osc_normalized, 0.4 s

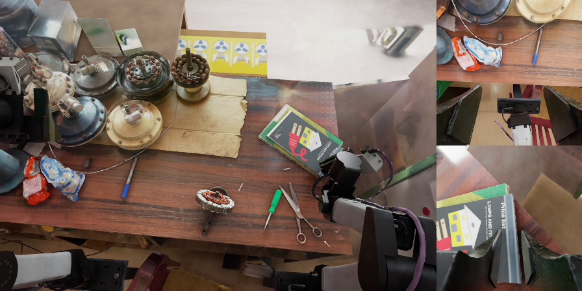R 367 -399 40, 76 -46 -46, -63 -69 -35, 27. L 268 357 320, 48 0 -88, 3 -100 2, 87. Camera 25 -50 827, 43 3 -90, 6 -100 0

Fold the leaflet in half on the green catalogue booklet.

[0.003, 0.001, -0.059, 0.004, -0.007, -0.001, 0.38, 0.000, 0.000, 0.000, 0.000, 0.000, 0.000, -1.00]
